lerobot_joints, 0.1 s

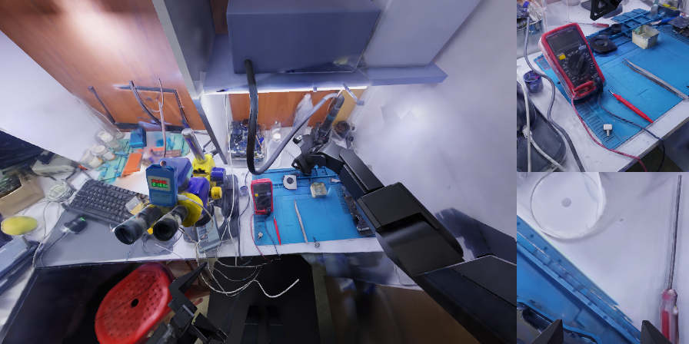R joints -26 16 28 -62 -21 31 47, 614 -128 71, 36 39 -85, 73 -69 -1, 41. L joints -28 -48 -77 123 5 51 11, 192 112 202, 80 -50 -32, -53 -85 0, 100. Torso joints 0. Base. Camera 219 22 654, 51 2 -86, 3 -100 0
{"right_j1.pos": -26.4, "right_j2.pos": 16.5, "right_j3.pos": 27.6, "right_j4.pos": -61.8, "right_j5.pos": -20.7, "right_j6.pos": 31.1, "right_j7.pos": 47.1, "right_grip.pos": 41, "left_j1.pos": -27.7, "left_j2.pos": -48.3, "left_j3.pos": -77.2, "left_j4.pos": 122.8, "left_j5.pos": 5.2, "left_j6.pos": 51.3, "left_j7.pos": 10.8, "left_grip.pos": 100, "t1.pos": 0.0, "forward.pos": 0.0, "left.pos": 0.0, "turn_left.pos": 0.0}

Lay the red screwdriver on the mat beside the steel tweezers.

{"right_j1.pos": -31.5, "right_j2.pos": 17.3, "right_j3.pos": 30.1, "right_j4.pos": -53.4, "right_j5.pos": -19.8, "right_j6.pos": 37.5, "right_j7.pos": 41.4, "right_grip.pos": 38, "left_j1.pos": -27.7, "left_j2.pos": -48.3, "left_j3.pos": -77.2, "left_j4.pos": 122.8, "left_j5.pos": 5.2, "left_j6.pos": 51.3, "left_j7.pos": 10.8, "left_grip.pos": 99, "t1.pos": 0.0, "forward.pos": 0.0, "left.pos": 0.0, "turn_left.pos": 0.0}
